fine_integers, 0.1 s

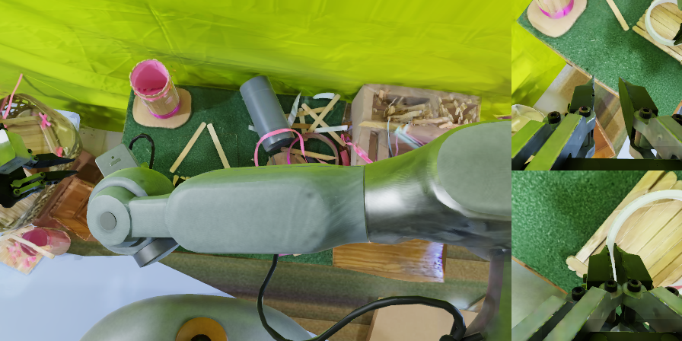R 331 72 20, 8 6 -99, 63 -78 0, 4. L 380 222 135, 32 -48 -82, -83 -56 1, 19. Camera 272 -83 757, 20 2 -98, 10 -100 0
33136,7190,2026,-29286,-10386,-1509,444,38025,22228,13503,24323,-12866,7586,1929

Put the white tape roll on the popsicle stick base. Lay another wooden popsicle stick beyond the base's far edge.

33137,7115,1624,-29314,-10422,-1417,0,38044,22237,13514,24328,-12873,7583,2002
